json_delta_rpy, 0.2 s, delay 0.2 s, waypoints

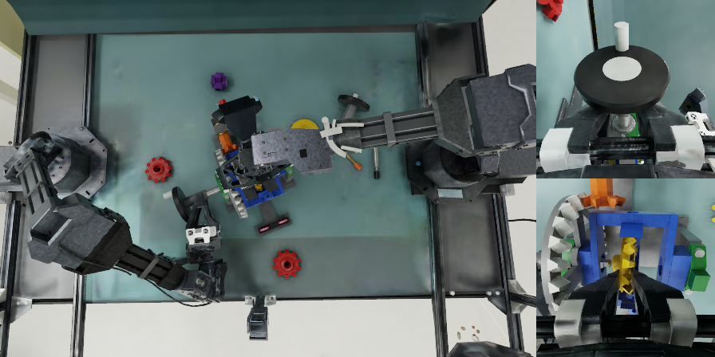R -39 8 125, 1 11 -99, 37 -92 -10, 13. L -87 125 91, 99 11 8, -8 -2 100, 21. Camera -161 -10 797, 16 -2 -99, -2 -100 2

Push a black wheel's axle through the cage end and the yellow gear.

{"right": {"position": {"x": -0.9, "y": 1.7, "z": 2.6}, "rotation": {"roll": 1.0, "pitch": 0.8, "yaw": -0.2}, "grip": 0.00}, "left": {"position": {"x": 3.9, "y": -4.0, "z": 0.6}, "rotation": {"roll": -0.4, "pitch": 1.7, "yaw": -0.2}, "grip": 0.28}}
